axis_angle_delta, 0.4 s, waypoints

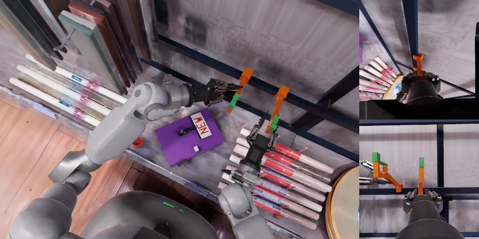R 586 -151 358, 100 1 10, 1 -100 0, 33. L 598 -18 399, 62 -71 -33, 46 -1 89, 20. Camera 181 -19 1291, 26 13 -96, 45 -89 0

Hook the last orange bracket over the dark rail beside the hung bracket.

right position: -1.1 0.1 -0.1; rotation: -0.30 0.72 -0.62 0.3; gripper: 3.3
left position: 0.0 0.0 0.0; rotation: -0.09 0.37 0.92 0.2; gripper: 0.0
